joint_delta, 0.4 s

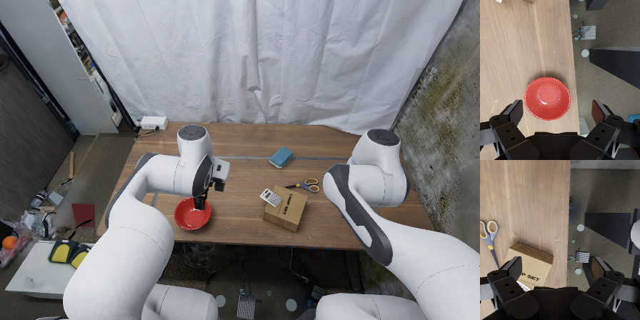R joints -1 -41 0 -153 -1 113 45, 334 -258 319, 2 -1 -100, -100 1 -2, 85. L joints -5 -35 -4 -152 -1 118 45, 356 202 301, 3 2 -100, -99 13 -2, 85. Camera -95 50 1081, 62 4 -78, 4 -100 -2

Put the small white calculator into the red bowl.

L461639457571477557494500
